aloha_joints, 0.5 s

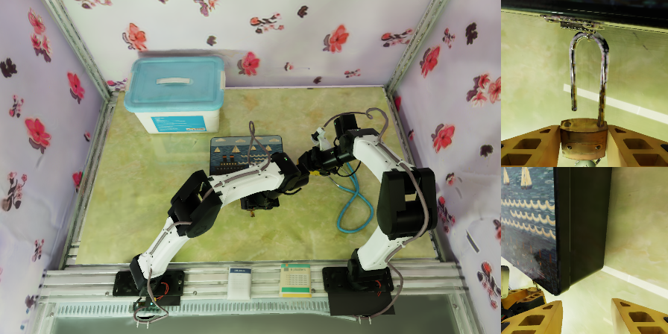R joints 5 97 66 -48 -42 6, 320 -165 105, 8 67 -74, 9 -74 -67, 32. L joints -60 130 110 -87 -15 -71, 219 3 60, 7 38 -92, 15 -92 -37, 29. Camera -152 11 960, 49 -1 -87, -2 -100 0
[-1.053, 2.272, 1.921, -1.520, -0.254, -1.235, 0.31, 0.085, 1.692, 1.145, -0.833, -0.725, 0.108, 0.35]

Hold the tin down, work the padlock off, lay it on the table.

[-1.057, 2.274, 1.888, -1.470, -0.326, -1.262, 0.00, 0.149, 1.827, 1.230, -0.820, -0.834, 0.191, 0.36]
